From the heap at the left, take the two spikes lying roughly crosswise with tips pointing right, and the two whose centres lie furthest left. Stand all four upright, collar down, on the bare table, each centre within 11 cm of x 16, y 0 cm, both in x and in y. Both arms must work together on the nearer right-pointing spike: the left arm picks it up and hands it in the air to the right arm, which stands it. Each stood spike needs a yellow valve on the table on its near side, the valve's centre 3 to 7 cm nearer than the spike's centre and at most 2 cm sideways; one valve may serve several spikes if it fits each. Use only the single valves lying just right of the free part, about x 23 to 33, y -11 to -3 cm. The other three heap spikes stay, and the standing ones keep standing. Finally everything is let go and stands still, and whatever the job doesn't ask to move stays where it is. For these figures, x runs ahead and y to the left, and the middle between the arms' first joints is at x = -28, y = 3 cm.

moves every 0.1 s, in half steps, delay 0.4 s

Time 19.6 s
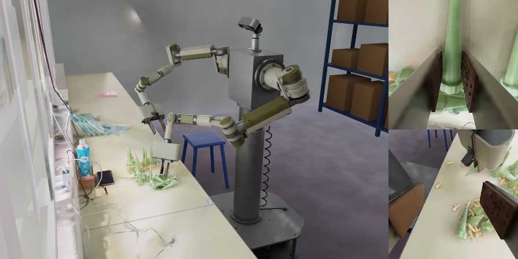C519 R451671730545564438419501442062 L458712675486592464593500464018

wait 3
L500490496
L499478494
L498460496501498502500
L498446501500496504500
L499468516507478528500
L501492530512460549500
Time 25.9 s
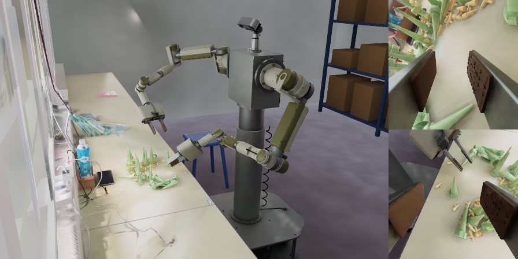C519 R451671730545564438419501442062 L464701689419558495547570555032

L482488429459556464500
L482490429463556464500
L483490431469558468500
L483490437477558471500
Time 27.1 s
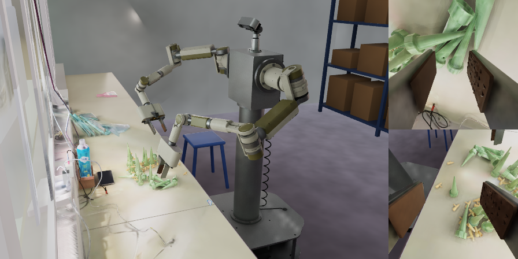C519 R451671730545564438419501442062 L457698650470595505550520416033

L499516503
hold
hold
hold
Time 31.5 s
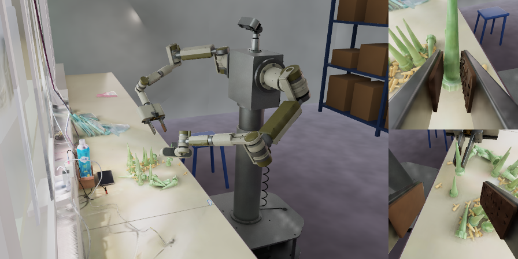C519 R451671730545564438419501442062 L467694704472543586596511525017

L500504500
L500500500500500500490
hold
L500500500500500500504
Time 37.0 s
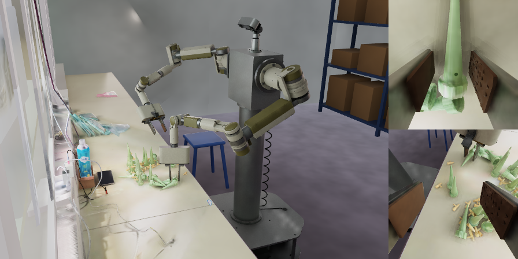C519 R451671730545564438419501442062 L473713666500599487600500500036

L500500500500500500494
L500500500500500500494
L500500500500500500494
L500500500500500500504
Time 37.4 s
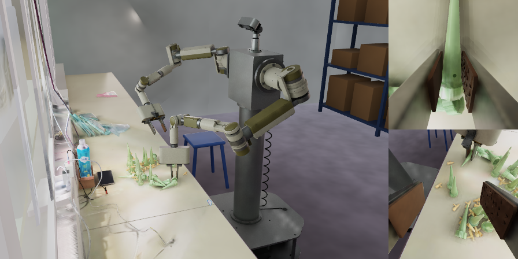C519 R451671730545564438419501442062 L473713667500599487600500500018

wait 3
L501488497
L500474496500498500500
R503500488494502496500 L499458503506498499500
R509502476486502493500 L493440508512498501500
R517508452473506486494 L482438528545494501500
R523512432464510480494 L475438550578490501500
R531518412458522476479 L471436542583476507500
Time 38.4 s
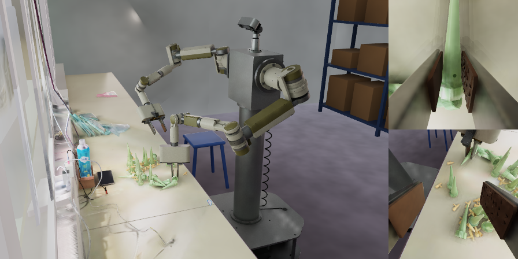C519 R451671730545563437419501442062 L474710667501599489600499500018

R536520394454534473480 L472440540580466511500
R536522412468526480489 L479450534568466512500
R532522427482518486493 L481460525554466512490
R523514449492510493500 L491474518535476508490
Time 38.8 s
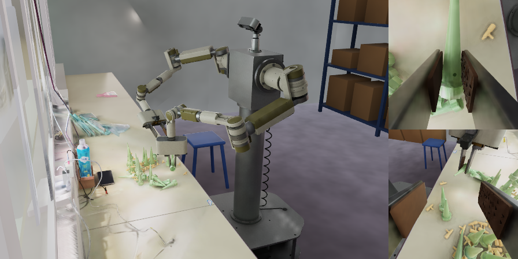C519 R454672718546541421414497448051 L469696676498595531600500507018

R517508470 L497486508519486502504
R507504488 L498494505510494502500
R503500496 L500500500503500501490
hold
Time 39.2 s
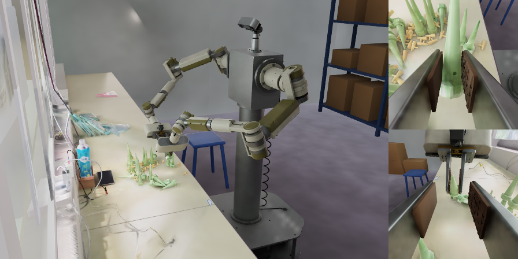C519 R460675699534517408406499465034 L464685685477569568595501531018

L500500500500500500504
hold
L500500500500500500490
R499496494503500501493
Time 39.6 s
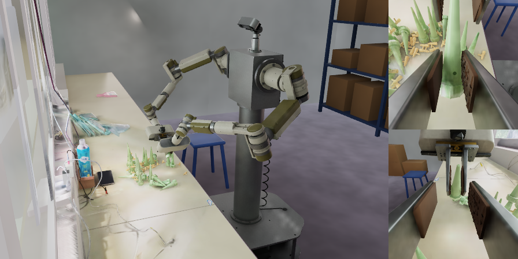C519 R462677697534517407406500466034 L463683686473564572594500535018

R498494487504500503493 L500500500500500500504
R499492489
R501496488503500501500 L500500500500500500490
R499498485
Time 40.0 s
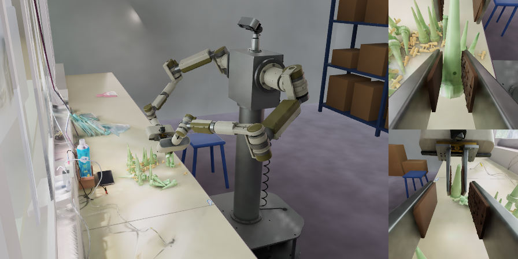C519 R462677696533517407406500466032 L463683686473564572594500535018

R501500484 L500500500500500500504
R504506485
R507506486 L500500500500500500490
R507504486
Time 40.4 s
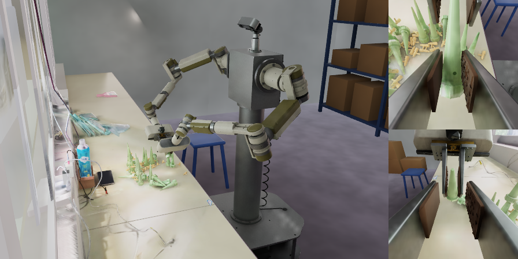C519 R461676694533520408406499466028 L463683686473564572594500535018

R505502487 L500500500500500500504
R505502487
R503502492 L500500500500500500490
hold
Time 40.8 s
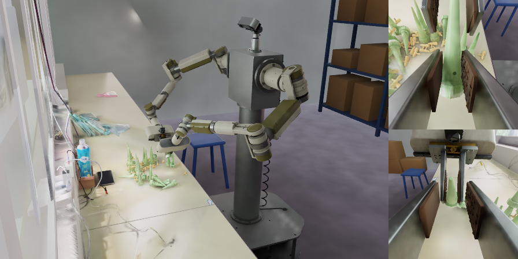C519 R462676690533520408406499466028 L463683686473564572594500535018

R500500500501500502479 L500500500500500500504
R500500500501500502479
R500500500500500500495 L500500500500500500490
hold
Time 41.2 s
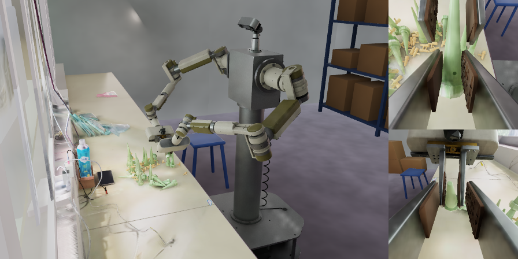C519 R463676688533520408406499466028 L463683686473564572594500535018

L500500500500500500504
hold
L500500500500500500490
hold
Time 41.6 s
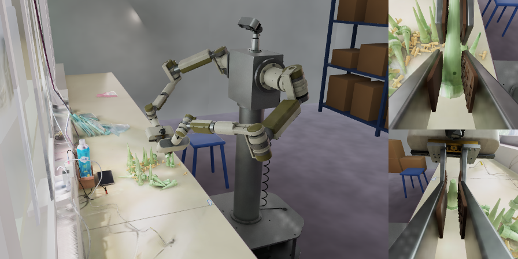C519 R463677688533520408406498466010 L463683686473564572593500536018

L500500500500500500504
hold
L500500500500500500517
L500500500500500500517
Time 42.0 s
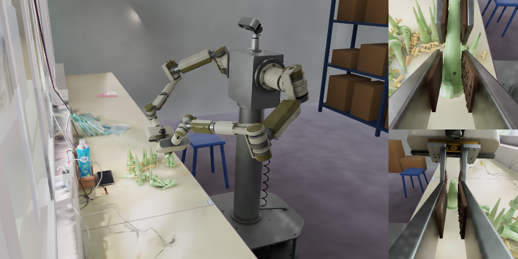C519 R463677688533520408406498466010 L463683686473564572593500536018

L500500500500500500505
hold
hold
hold
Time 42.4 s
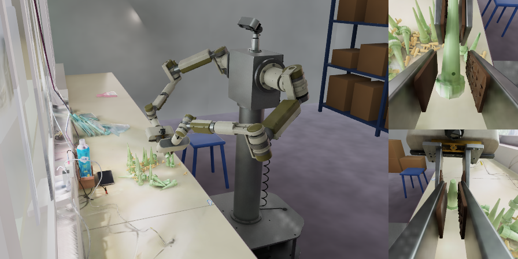C519 R463677688533520408406498466010 L463683686473564572593500536032

L503492492
L506484484
L511472466
L516462450
L521486419494512496500
L526514397488522494500
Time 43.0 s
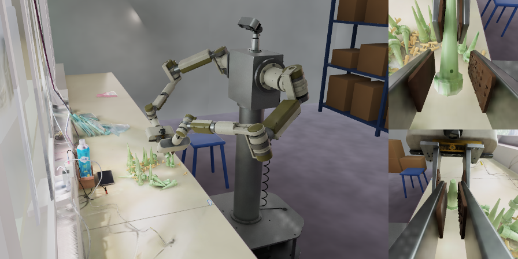C519 R463677688533520408406498466010 L464683685473564572593499536035

R504502498502494504490 L525520393496524497508
R509506496505486506490 L530520395504526500508
R519516489509470514490 L522518412509520500500
R530524484512456521490 L519518429512516501500
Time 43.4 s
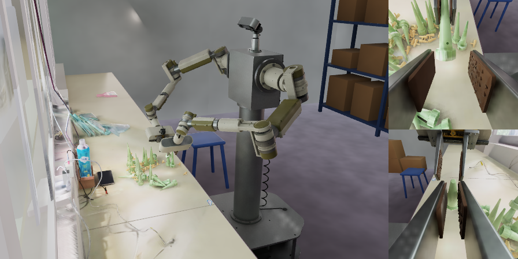C519 R463676688533520408406498466010 L469679672480567572596498528035

R537532476525446530490 L513512456508512503500
R544536472533438537490 L507506477505506502500
R545534468539444541490 L503502492
R544536466546452545490
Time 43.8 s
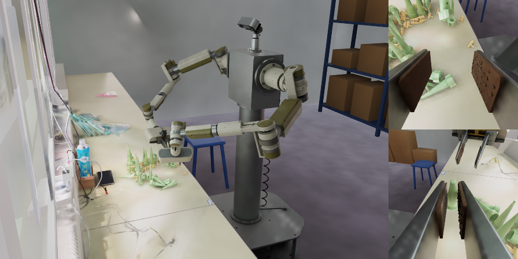C519 R467680688547528416414494449010 L475682651493564576600499510043

R538534473538464537490
R531532477526476527490
R516532488513488514490
R508528494
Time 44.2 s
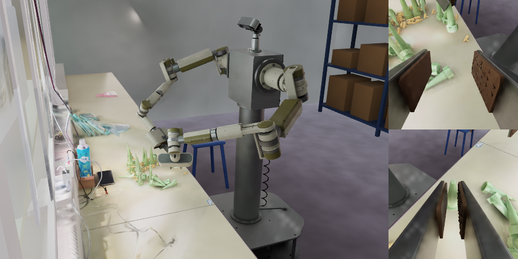C519 R475689684562563454445494417010 L476684646496561579600500505043

R503516501
R502504499
hold
hold
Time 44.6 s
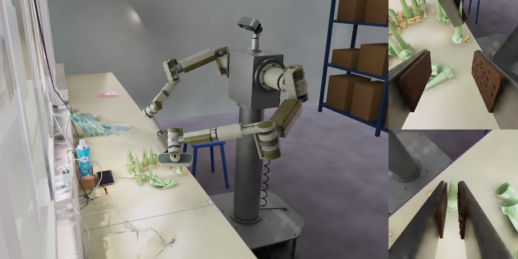C519 R480696680555580475459500409010 L476684646496561579600500505043

hold
R501506502
R501512502
R502512499
R501510497
R502506499
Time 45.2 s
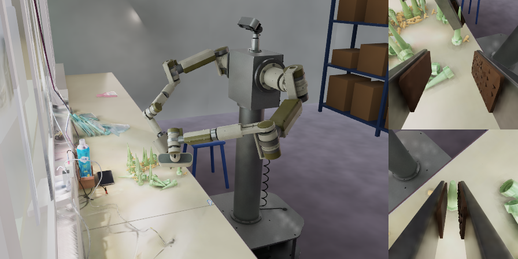C519 R480697680555580475459500409010 L476684646496561579600500505043

hold
hold
hold
R500500500498500501515 L500500500497498493500
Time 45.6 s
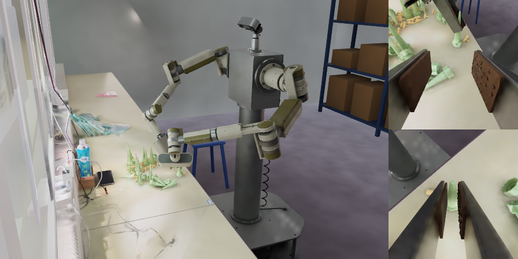C519 R480699680555580475459500409010 L476684646496561579600500505043

R500500500498500501515 L498500501492494488500
R493488503500500500505 L498504505488486475500
R487476506 L498510505482480462500
R474460521499504498500 L498514510474472450500
R464450532498508496500 L500516513470464441500
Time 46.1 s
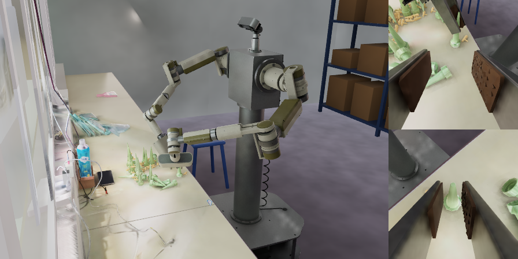C519 R480700680555580475459500409022 L477684647497563578600496507043

R449450566496520495506 L498516514466460447500
R442452596492530493506 L496516515464458453500
R436454612491532491516 L499514516462454458500
R435454615493534490514 L499514521459450464500
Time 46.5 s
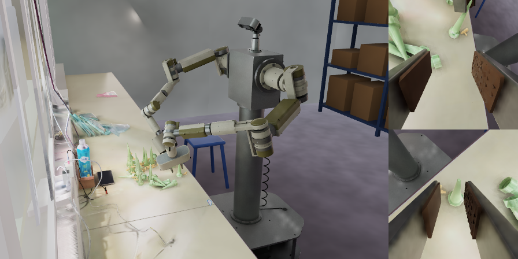C519 R477694683556579474457501410025 L477687648507574567589465530043

R438454616493534490516 L501516517460448472500
R439454613490534489513 L501518515463446478500
R447460598491530491508 L500518513463444482505
R455466583495524494505 L499516516464442488505
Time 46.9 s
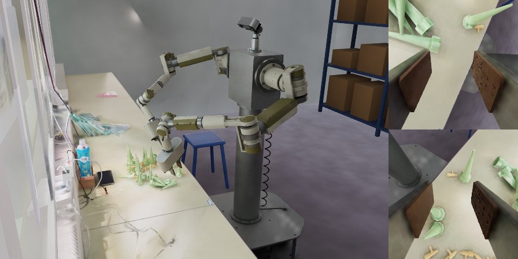C519 R465683702554573458439500421043 L477691650516586548553452569043

R469476557496516495500 L499514516467440496500
R480486534496510497500 L500514513469438499500
R494494516 L499516512471436505500
R500498504 L498516514474438510500
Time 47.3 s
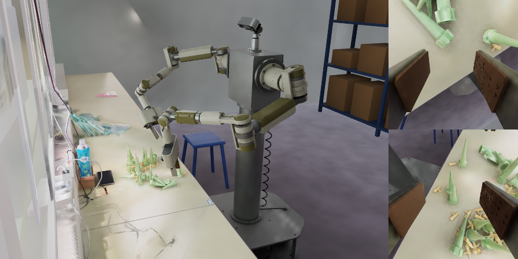C519 R454674724548566442422501437061 L476694652514595527508472596047

L501524511480452509500
L502532510486464507500
L501532506493482503500
L499532503
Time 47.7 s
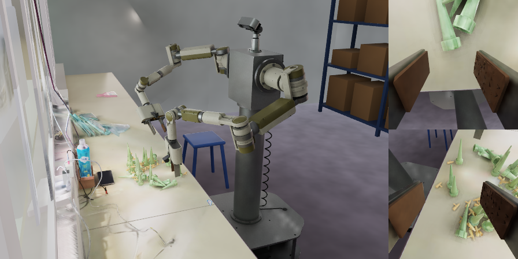C519 R450671731545564438419502442062 L476697654504600508459495591047

L500518500
L501504502
hold
hold
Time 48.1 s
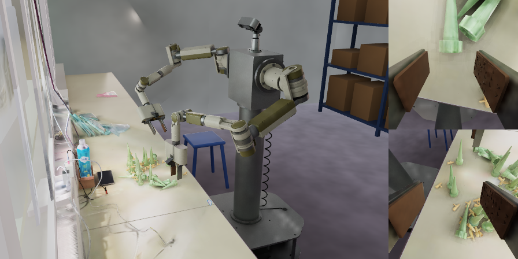C519 R451671730545564438419501442062 L476704656500600499440501580047

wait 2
L498506496500500500495
L499512494500500500495
L501516497
L500516500
L500516500
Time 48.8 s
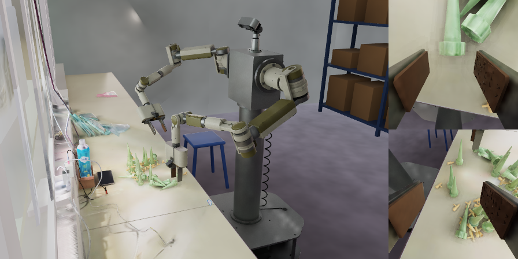C519 R451671730545564438419501442062 L476706656500600499440501580046

L500516500
L501514502
L503514501
L502508499
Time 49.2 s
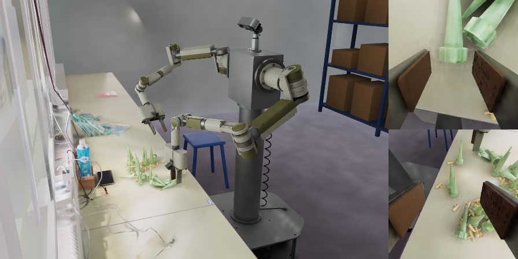C519 R451671730545564438419501442062 L476709655500600499440501580043

hold
L500500500500500500478
L500500500500500500478
L500500500500500500493
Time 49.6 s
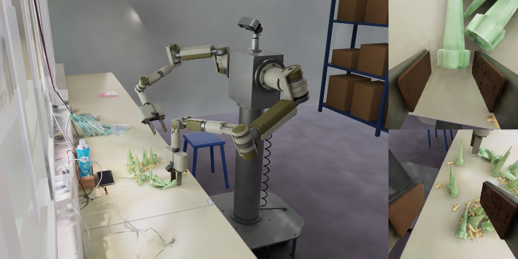C519 R451671730545564438419501442062 L476711655500600499440501580043

L500500500500500500494
L500500500500500500494
L500500500500500500504
hold
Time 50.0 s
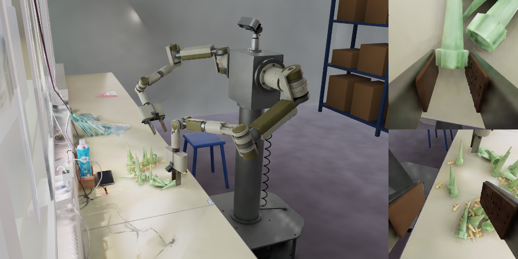C519 R451671730545564438419501442062 L476712655500600499440501580028

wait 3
L499490494
L498478487
L496462482499500503500
L492448479496500506500
L487456510486508527500
L482468542476516547500
R499498489501502497500 L486472555477520551500
R501496479502502495500 L487472557480522551500
R504490456506504488500 L486472555482524551500
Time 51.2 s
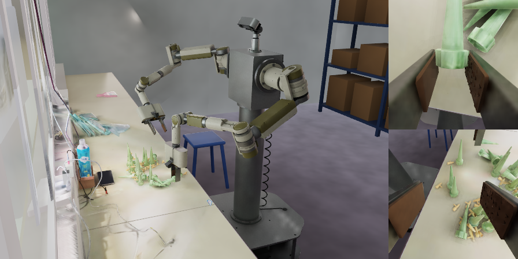C519 R451671730545564438419501442062 L475703652493600495441500581028

R503484437508506483500 L488474554484526550500
R504478414508508481484 L488474550484528550500
R504474396510510475484 L491476546484530550500
R508472390512510474484 L488476545486532551500
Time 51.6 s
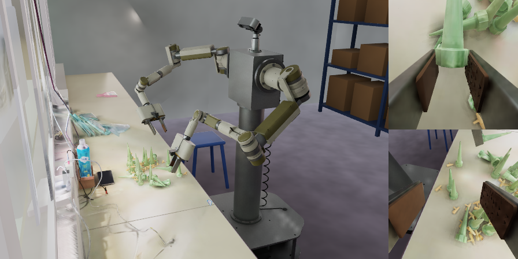C519 R451670727546564438418505443062 L469696662454587483456494589028

R508474390513508476487 L488476545486534551500
R515490411508504483493 L490478540487530544500
R523508432504504489500 L494486534489526534500
R521516461 L494490520491516524500
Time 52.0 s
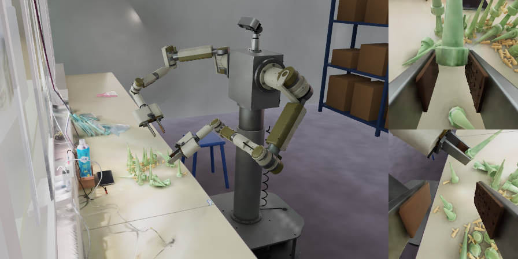C519 R451666708552560439416524451044 L465688674420559488481493598028

R517516481 L497496508495508513500
R508508494 L498496505499506507500
hold
hold
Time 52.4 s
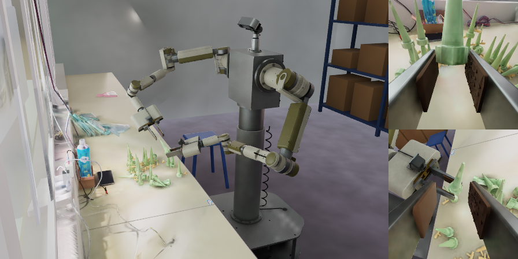C519 R454664691557557440418535456034 L463683683405531504504498600028

hold
hold
R500500491504498505493
R501502484510498506493
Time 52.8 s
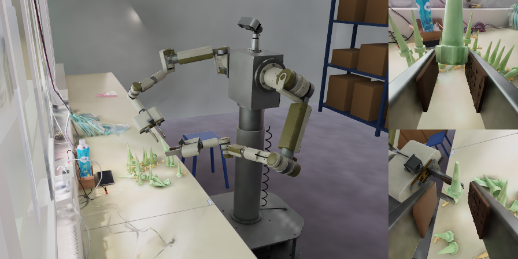C519 R456665690557557440418536456034 L462682683404526507507500600028

R505504482507498506500
R505504482504498505500
R504502489
R507506492
R509512491503500501500
R506508495
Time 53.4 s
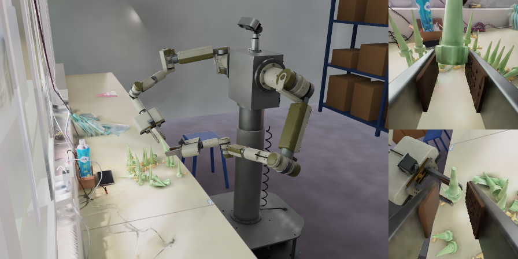C519 R456667687555562444417535457028 L462682683404526507507500600028

R506506495
R507510492
R509510491
R508508494
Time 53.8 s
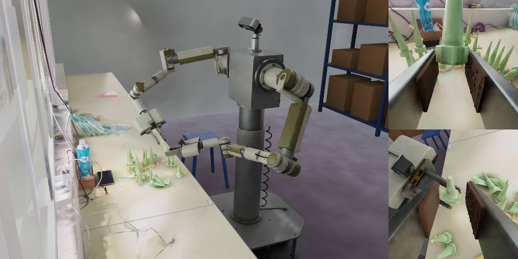C519 R457668685555563445417535457028 L462682683404526507507500600028

R505504497
hold
R500500500500500500479
R500500500500500500479
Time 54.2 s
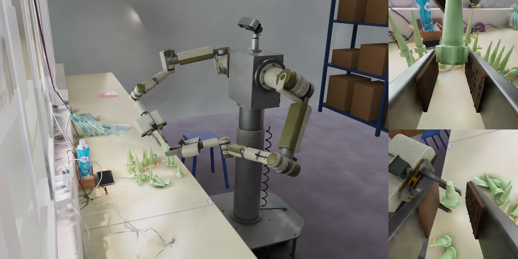C519 R459669683554564445417535457028 L462682683404526507507500600028

R500500500500500500495
hold
hold
hold
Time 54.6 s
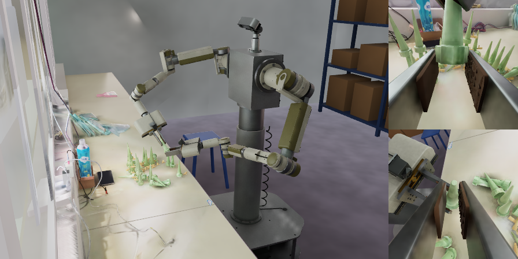C519 R459670683554564445417535457012 L462682683404526507507500600028

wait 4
L500500500500500500517
L500500500500498500517
L500500500500500500505
hold
hold
hold
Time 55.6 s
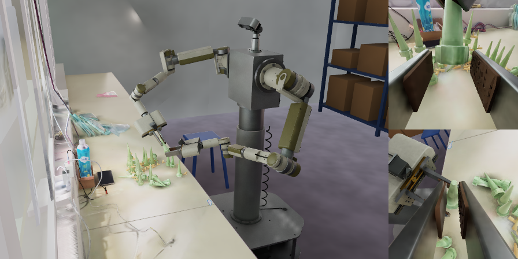C519 R459670683554564445417535457012 L462682683404526507507500600042

L511494499
L521490499
L542490496496500495500
L560488491494500492500
L536494487478502477500
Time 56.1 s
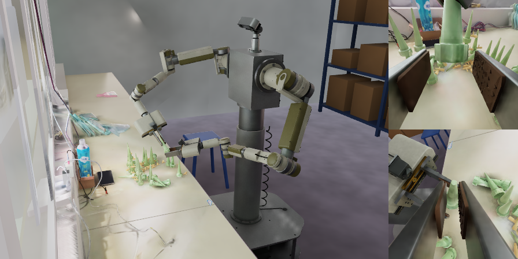C519 R459670683554564445417535457012 L463682684404526507508500600044

L507500481461504463500
L500496482457508456500
L501498479456510450500
L499498479462514452500
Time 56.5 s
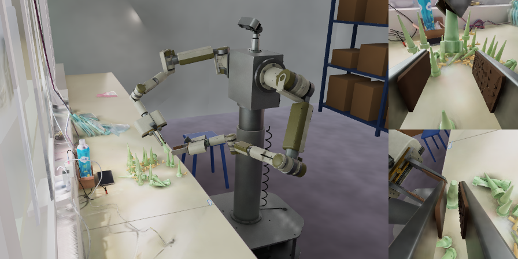C519 R459670683554564445417535457012 L472681682406533505508506600044

L498498477466516452500
R506510499500496504490 L497496475472520451500
R511518499500494509490 L496494478480524452500
R523538498500486518490 L494494469487526453500
